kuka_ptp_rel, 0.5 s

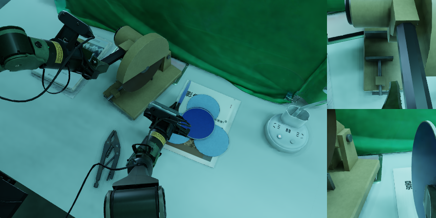R joints 35 118 -53 39 -53 -13, 472 -105 107, 97 6 -24, 4 -100 -8, 3. L joints -41 92 -94 21 59 -29, 389 95 297, 64 -13 -76, -20 -98 0, 55. Camera 106 -265 829, 41 23 -88, 50 -87 1

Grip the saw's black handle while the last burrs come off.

R: PTP_REL {A1 -11.97, A2 -4.67, A3 6.46, A4 -21.47, A5 6.50, A6 56.15}
R: GRIP(0.0)
L: PTP_REL {A1 -0.79, A2 -0.91, A3 -1.04, A4 0.15, A5 2.12, A6 0.00}
L: GRIP(56.2)
